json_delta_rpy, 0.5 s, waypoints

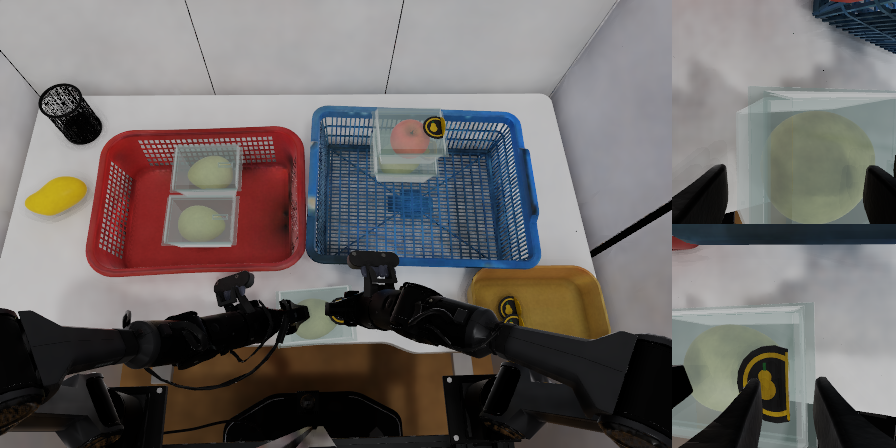R 158 -83 110, 27 30 -92, 4 -95 -30, 27. L 151 35 69, 30 -58 -76, 5 -78 62, 69. Camera -21 -21 902, 39 -4 -92, -3 -100 3

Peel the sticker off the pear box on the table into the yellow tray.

{"right": {"position": {"x": -0.1, "y": 6.4, "z": -19.2}, "rotation": {"roll": 0.7, "pitch": 0.1, "yaw": 1.6}, "grip": 0.11}, "left": {"position": {"x": 0.9, "y": -8.0, "z": -7.8}, "rotation": {"roll": -0.9, "pitch": 0.7, "yaw": 0.2}}}
